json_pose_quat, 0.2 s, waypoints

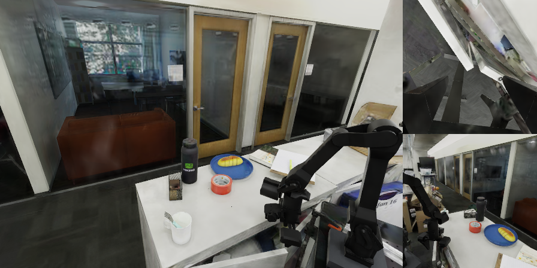R 192 -12 11, -5 -5 -100, 26 -97 4, 85. Camera 185 596 622, 50 -77 -39, -84 -55 3
{"arm": {"position": [0.192, -0.012, 0.011], "rotation": [0.022, 0.991, 0.129, -0.028], "gripper": 0.085}}

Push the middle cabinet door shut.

{"arm": {"position": [0.145, -0.002, -0.013], "rotation": [-0.003, 0.999, 0.002, -0.048], "gripper": 0.086}}
